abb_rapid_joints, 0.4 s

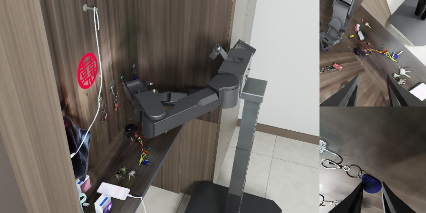R joints -24 0 21 -70 -68 -13 -16, 619 -97 248, 100 0 0, 0 -53 -85, 29. L joints 87 -57 -85 102 5 -68 17, 397 203 388, 2 -56 -83, -66 62 -43, 45. Camera -212 1463 1355, 31 -76 -56, -93 -38 0
T_ROB_R: MoveAbsJ [-24.3,-0.1,21.4,-69.7,-68.2,-12.7,-16.0], vmax, fine, tool0;
T_ROB_R: g_MoveTo 28.8;
T_ROB_L: MoveAbsJ [87.2,-56.7,-84.8,102.2,4.7,-67.6,17.5], vmax, fine, tool0;
T_ROB_L: g_MoveTo 44.6;

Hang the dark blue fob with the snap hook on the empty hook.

T_ROB_R: MoveAbsJ [-26.0,0.3,22.4,-66.6,-69.8,-10.9,-17.0], vmax, fine, tool0;
T_ROB_R: g_MoveTo 0.2;
T_ROB_L: g_MoveTo 46.1;
